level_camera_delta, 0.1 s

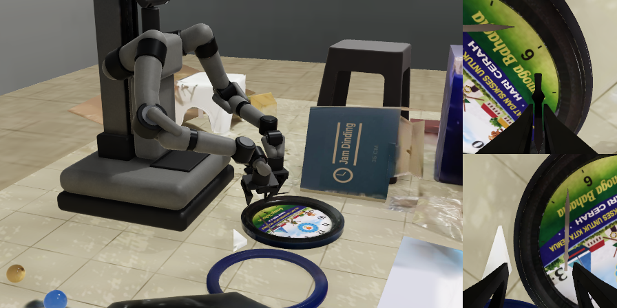R 83 754 1625, -10 94 33, 94 -2 33, 59. L 151 791 1775, -1 100 -1, -29 1 96, 9. Camera 881, 0 34 94, 100 0 0

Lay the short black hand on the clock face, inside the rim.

R488493488499500501502 L506499494500499499494
